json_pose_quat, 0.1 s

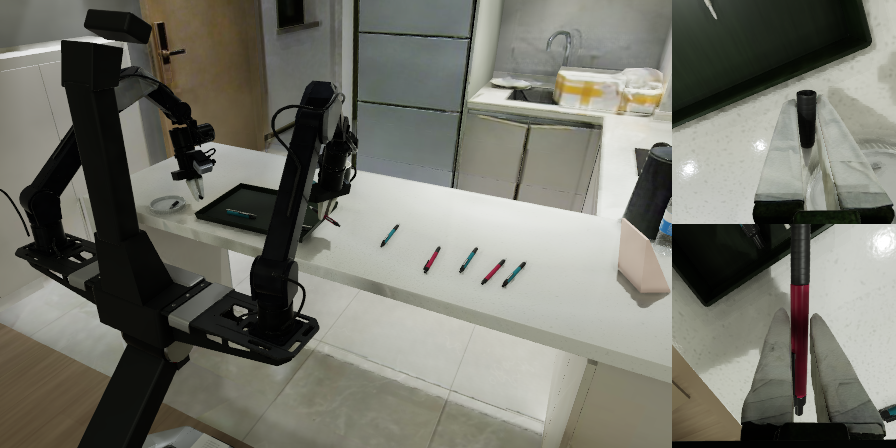R 421 -199 68, 12 24 -96, 90 -44 1, 10. L 380 208 57, -8 -26 -96, -96 29 0, 10. Camera -577 -764 662, 78 41 -48, 47 -88 0
{"right": {"position": [0.421, -0.199, 0.068], "rotation": [0.069, -0.842, -0.522, -0.117], "gripper": 0.010}, "left": {"position": [0.380, 0.208, 0.057], "rotation": [0.112, 0.592, -0.794, 0.082], "gripper": 0.010}}

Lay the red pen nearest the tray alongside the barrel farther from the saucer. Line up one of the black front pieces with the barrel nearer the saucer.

{"right": {"position": [0.409, -0.163, 0.064], "rotation": [0.081, -0.803, -0.580, -0.112], "gripper": 0.003}, "left": {"position": [0.384, 0.189, 0.052], "rotation": [0.109, 0.625, -0.767, 0.090], "gripper": 0.004}}
